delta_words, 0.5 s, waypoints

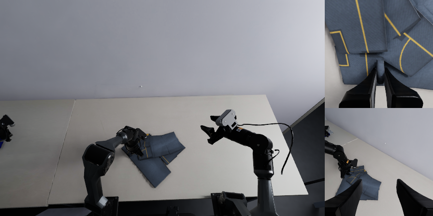R 196 687 383, -61 48 63, 72 1 70, 60. L -167 1054 397, -1 100 0, 76 1 -65, 12. Camera 1079, 0 83 56, 100 0 0

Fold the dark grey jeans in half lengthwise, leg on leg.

R right 0 open 1 L right 9 up 83 away 20 tipaway 3 cw 7 tipleft 9 close 12
